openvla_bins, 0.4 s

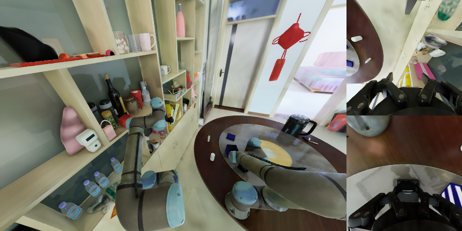R 607 449 923, 8 84 54, -46 -45 77, 64. L -65 66 919, 12 46 88, -99 -3 15, 88. Camera 974, -8 -83 -55

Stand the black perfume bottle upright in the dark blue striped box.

128 130 129 128 128 128 144 128 128 128 128 128 128 255
